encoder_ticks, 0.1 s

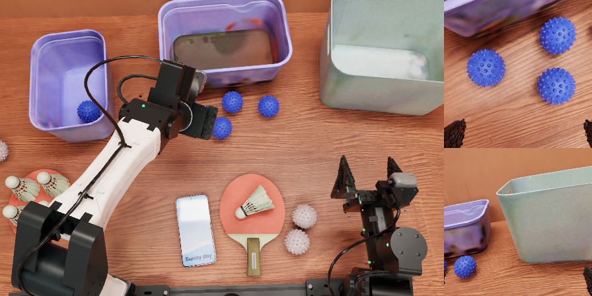R joints -7 1 0 -1 -8 9, 242 -258 183, 100 0 -3, -1 -99 -16, 93. L joints -22 96 70 -34 2 -2, 384 89 136, 46 -22 -86, -35 -93 5, 81. Camera 20 34 893, 35 -1 -94, -3 -100 0
1970,2059,2045,2033,1957,2148,93,1800,3137,2840,1666,2065,2026,81

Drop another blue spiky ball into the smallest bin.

1970,2059,2045,2033,1957,2148,93,1754,3155,2812,1685,2052,2045,82
